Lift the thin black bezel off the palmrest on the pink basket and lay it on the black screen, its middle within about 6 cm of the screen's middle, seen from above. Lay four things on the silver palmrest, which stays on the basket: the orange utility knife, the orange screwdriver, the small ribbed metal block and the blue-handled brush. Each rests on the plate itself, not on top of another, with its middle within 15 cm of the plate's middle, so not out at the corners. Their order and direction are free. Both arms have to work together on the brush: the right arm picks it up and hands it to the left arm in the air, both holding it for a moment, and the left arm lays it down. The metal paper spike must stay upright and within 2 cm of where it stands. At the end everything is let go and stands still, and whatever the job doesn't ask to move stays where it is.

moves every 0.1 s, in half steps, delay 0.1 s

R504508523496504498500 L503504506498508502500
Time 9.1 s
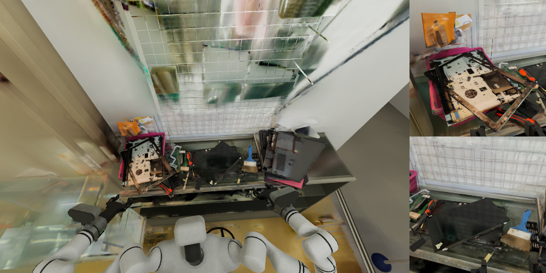C551 R560699333475560576595499532062e597689242 L399697322514558580598503481062e379688220

R509514545494508495500 L505510513496514504500
R510516555493508493500 L506510517494516503500
R508518559491510493500 L506510519494518503500
R508518561491510491500 L506508519494518503500
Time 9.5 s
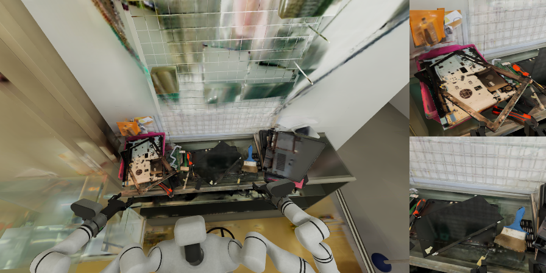C551 R563703344482565574597499524062e599681246 L400700325522561576595504469062e376686224

R508518561493508491500 L506508517494516503500
R510518561493508491500 L508510517494516503500
R510516561493508491500 L508510517494518503500
R508516561491508491500 L506510517494518503500
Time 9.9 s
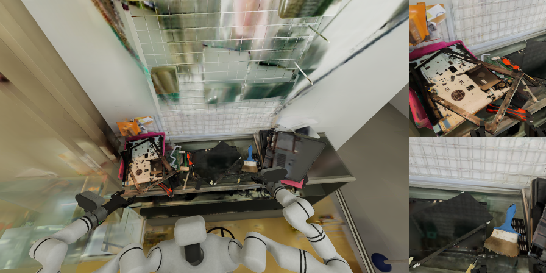C551 R565707354490569571598496518062e599669253 L401702328529565571591504459062e372683229

R508518561491510491500 L506510517494518503500
R506520561493510491484 L508510517494518503476
R504522559493508491484 L508508517496518504476
R502524559491510491490 L508508515496518504485
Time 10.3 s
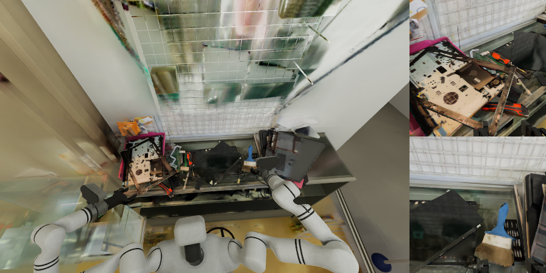C551 R567712368499575567599492510049e591650266 L402705331537569563584504446041e369678237

R502526559489512491500 L508510515494516503500
R500530556487512491500 L508510517494518503500
R500532556489512491500 L508508517494518503500
R500536554489512491500 L508506517494516503500
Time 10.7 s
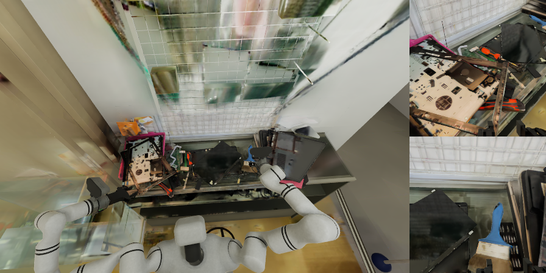C551 R567716379508579561599489502047e578637279 L403707334542572555578503437039e367675243

R502540553487514491500 L508508515496518504500
R500540552487514491500 L508508515496518504500
R499540550487512491500 L508508515496518504500
R501530528491506493500 L505500511498510502500
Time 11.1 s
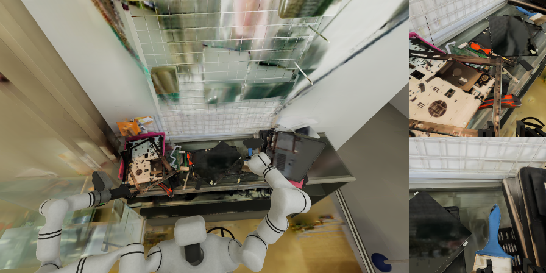C551 R567724392519583553598482493047e562634298 L405711337547576545568502426039e366670251

R502526522492506495500 L505498511498508502500
R503524526492508495500 L505506509496510502500
R499522528492508495500 L505502509498510502500
R500520518494506497500 L505500507500508502500
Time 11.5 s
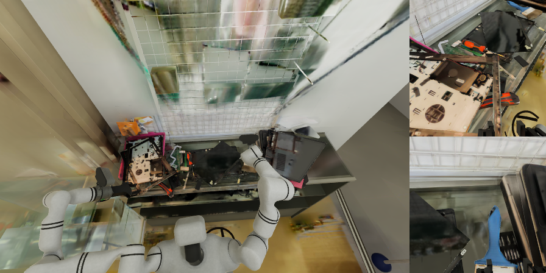C551 R567727397523584549597479489047e556637306 L405712339549577541564501423039e366668256

R499516514496504498500 L505500507500506502500
R501514512496504498500 L504502504498506502500
R499510512 L502502504498506502500
R501510510496504498500 L502500504
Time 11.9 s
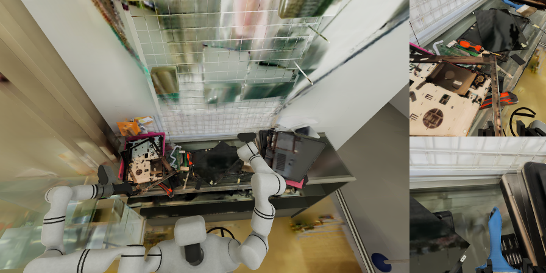C551 R567730400526585546597478487047e552640312 L406712340550578538560500420039e366668260

R501510510 L502502504500504502500
R497512510496502500500 L500504504498506502500
R499510508 L502502504
R500506504 L504498504
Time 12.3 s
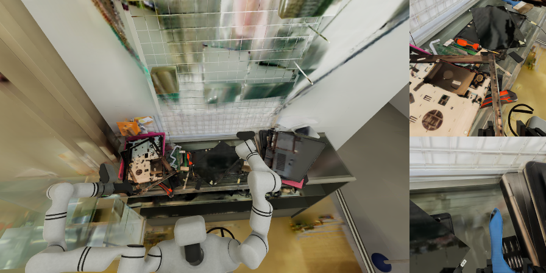C551 R567732403528586544596476486047e551643315 L406713341550579536558500418039e366667262

hold
hold
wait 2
R505520507498502500500 L510516505
R511538513496502500500 L523530510
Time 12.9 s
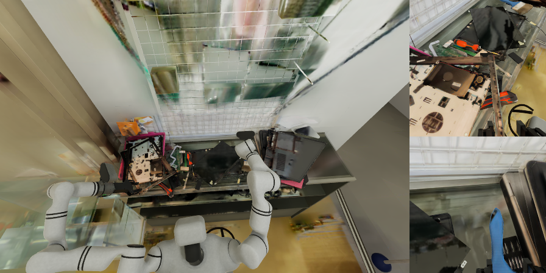C551 R567732403528586544596476485047e550645317 L407713341550579536558500418039e366668263

R515552514494502499500 L531540511
R516554516494504499500 L533542514500498500500
R516554518 L533542516
R516554520 L530542517
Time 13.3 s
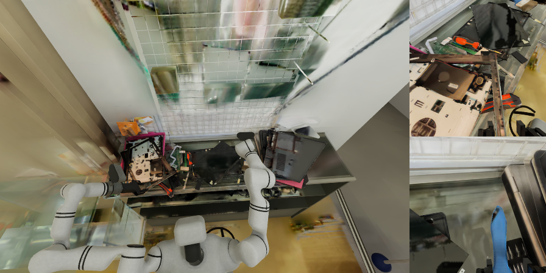C551 R570743407529587540596476484047e550653323 L413722344549579536559500419039e365672264

R510546517 L528534517
R504536515 L525528515
R501526512 L517520510
R501520510 L513516507
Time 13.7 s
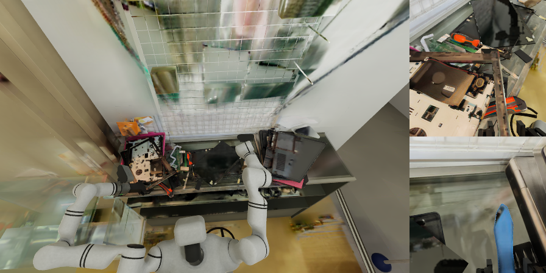C551 R572750410529587539596475484047e550659326 L417728347549579536559500419039e365675266

R501510506500498500460 L508506505500502498462
R500504502500498500460 L504500502500502500462
R496504498500500502467 L502500500500500500476
R496506498500500502474 L502500498502500500484
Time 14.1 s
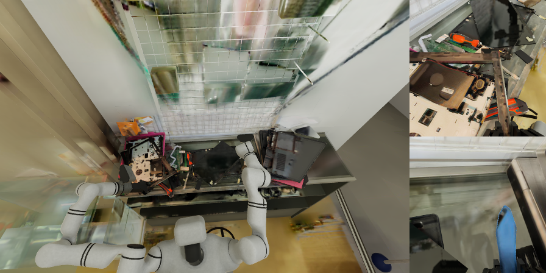C551 R573751411529587540596475485028e550661327 L418730348550579536558500419017e365676268

R496506498500500502474 L500500498500500500484
R496506498500500502474 L498500500500500500484
R491488493 L500488500
R485470490 L500476500
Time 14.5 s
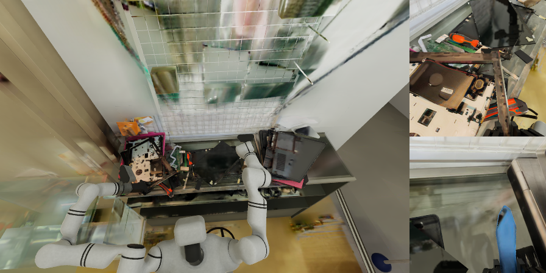C551 R572751411529587540596475485028e550660327 L418730347550579536558500419017e365676267

R471460489500490500490 L502464500
R459462484500480502490 L502462498
R467472486500484502490 L504472498
R486476497504492500490 L504484498
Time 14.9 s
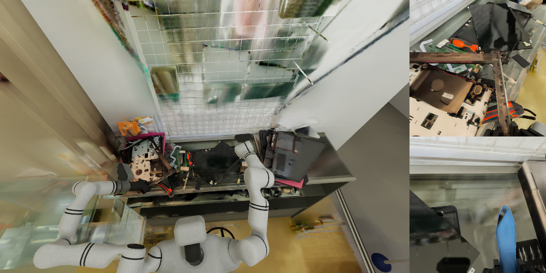C551 R565745407524588541597477494028e551653323 L419723347550579536559500419017e365673268

R492484497502494500490 L504490498
R492486495500494500490 L504490498
R492488495502494500490 L504490496
R492490495 L504488496
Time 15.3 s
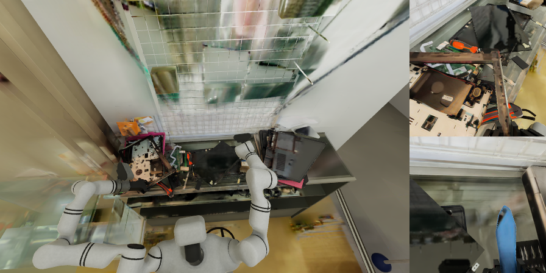C551 R563743406522588543597477498028e551650321 L419722347550579536559500419017e365672268

R496490500 L502494498
R498494502
R502496502
R502496502
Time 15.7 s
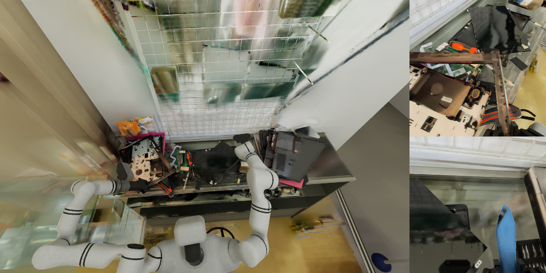C551 R563742405522588543597477498028e552649320 L419721346550579536559500419017e366671268

R502496502
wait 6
R494492499500494500490 L517478494500504500490
R488484497500490500490 L532458487500508500490
R485478494500490502490 L542444486502508500490
R483476494500490502490 L542444484500508500490
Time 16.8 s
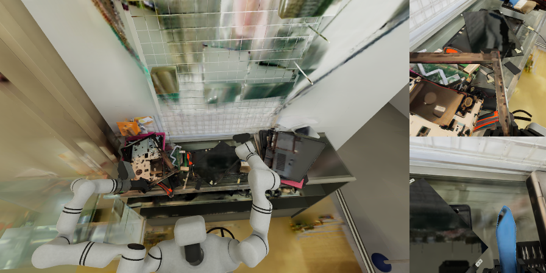C551 R562740405520587544597477503028e553648319 L424716345552579534556499417017e366669269

R485480494500492500490 L538450484500508502490
R479474490500488500490 L545456489502508502490
R475464487500482502490 L557458490502510500490
R477458488500482502490 L565472493500512500490
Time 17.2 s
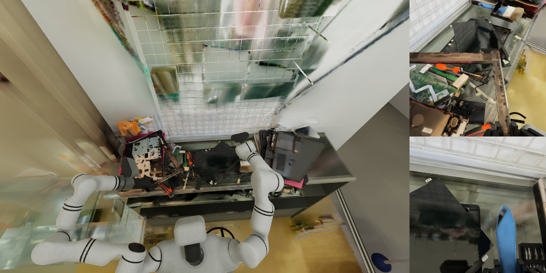C551 R558735403515588546597477512028e555645315 L433706342553579531551500414017e369664273

R481462486500486502490 L566486499500512500490
R482468484500486504490 L568504503502512500490
R485470486500484504490 L566514507502512500490
R489472487500484502490 L563522509500510500490
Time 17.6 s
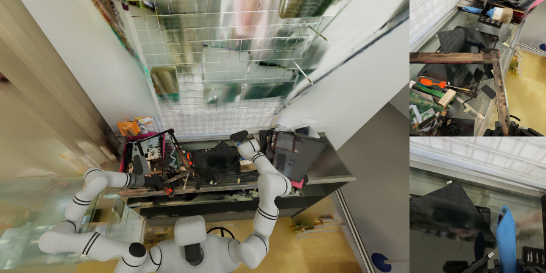C551 R554727401509588547595478524028e558641311 L446704342555579527545500411017e372662281

R489474487500484502490 L563524513500510498490
R490474485500482502490 L563528511502510498490
R492474485500482504490 L561528511500510500490
R494474481498484504490 L561528509500510500490
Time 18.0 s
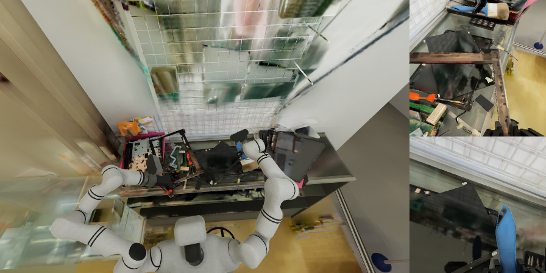C551 R551722398502588548590478537028e563640307 L458709344557579524539500408017e375665291

R496474483500484502490 L563526511500508498490
R496474485500484502490 L563528509500510500490
R498476482500484504490 L563530511500510500490
R498476482500484504490 L563528511500510498490
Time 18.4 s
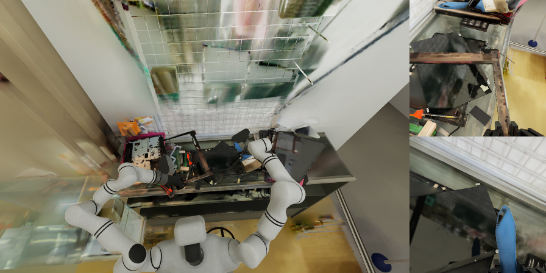C551 R550716394494588547585479549028e567639303 L470715346558579521534500406017e381668301

R500478480500484502490 L561528511500510498490
R498480478500484502490 L563528511500508500490
R500482478500484504490 L563530509500508500490
R500486478498482504490 L563530509500510500490
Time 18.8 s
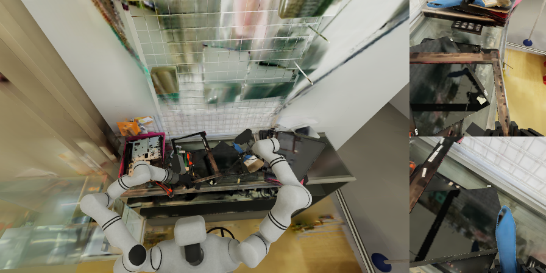C551 R549712390487588546578480560028e571639300 L482721349559578518528501404017e388672309

R504486478498484502490 L559534510498508500490
R502488478500484502490 L559534512498508498490
R500490478500484504490 L557538514500508500490
R502492478500484504490 L555540516500506500490
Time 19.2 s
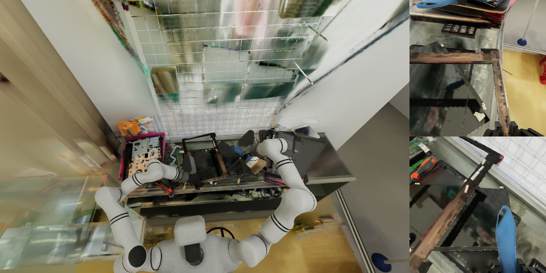C551 R550709386481588543569481570028e574640297 L494727352560578515523500403017e397676316

R504492478500484502490 L555540516498506500490
R505494476500484502490 L552544518498506500490
R505494476500482504490 L550546517498506500490
R507496475498484504490 L546546517498506500490
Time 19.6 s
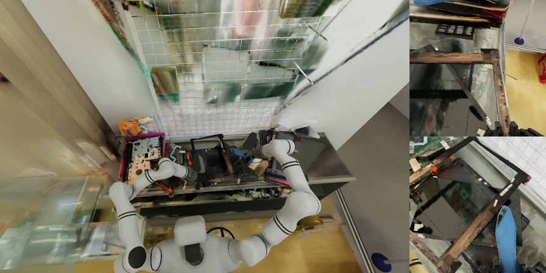C551 R550708380473588539557482580028e577640294 L505736356561578512518500402017e408682322

R506498479498486502490 L543542515500506500490
R502498484500490502490 L529530509
R501498486500492502490 L518530504
R502498482500488502490 L510532503
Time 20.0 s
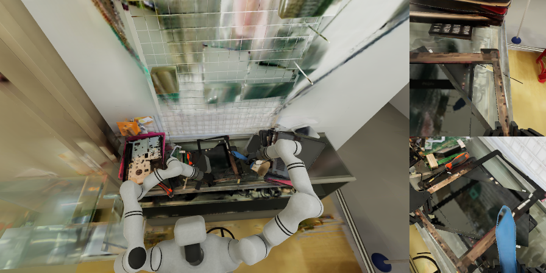C551 R551708377470588537551483584028e578641293 L511742359562578510515501401017e414686324

R502498484500490502490 L504532500
R503498492 L502520500
R501498494500496502490 L500518502
R499498492500494502490 L500520502
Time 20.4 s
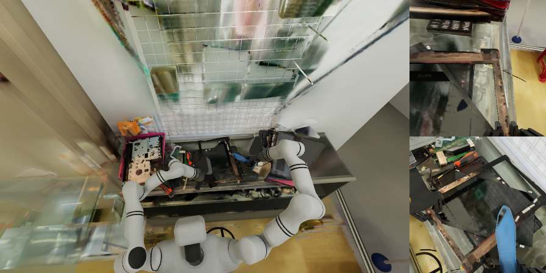C551 R552708374467588535546483587028e579641292 L512746359562578510515501401017e415688324

R501498492 L498522500
R501498494500496502490 L498520500
R499498494500494502490 L500518500
R501500494 L500518500
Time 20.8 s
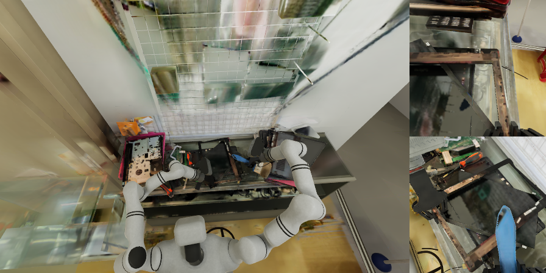C551 R552707373466588533543483589028e579641292 L512749359562578510515500401017e415690324

R498500496 L500514500498500500517
L498510500498500500517
L498506498500500500514
L500504498
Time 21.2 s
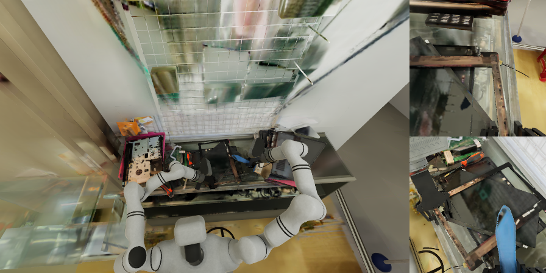C551 R552707372465588533543483589028e580642292 L512751359562578510515500401032e415691324

hold
L498504502
L498504502
L498504502
hold
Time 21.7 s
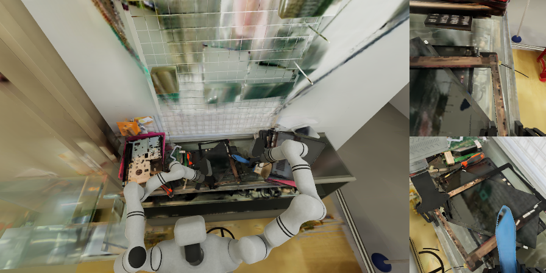C551 R552707372465588533543483589028e580642292 L512751359562578510515500401033e415691324

hold
hold
R481508494500488500490 L498474500500500500521
R461516486500478500490 L494448499500500500521
R458518483498478500490 L486428501500500498513
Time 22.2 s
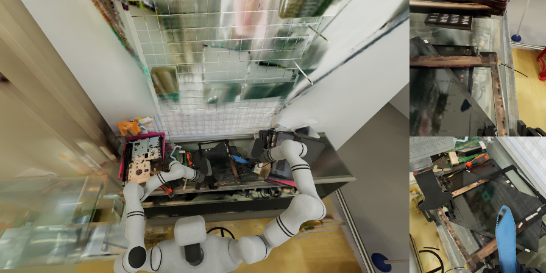C551 R550708371463587531537483591028e580642292 L512748359562578509515500401047e415690324

R463516488500482500490 L476428499
R465516488500482500490 L472428501500502500500
R479510494500490500490 L484456500
R479510494500490500490 L482458502
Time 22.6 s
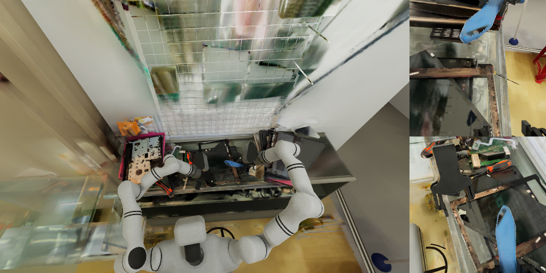C551 R542711368459588525524484596028e579642294 L508734359562578509514500401054e412683323

R471512491500486500490 L476442495500502498500
R465514488498482500490 L474426501
R478510496500488500490 L482454502
R479510494500490500490 L492452501502502498500
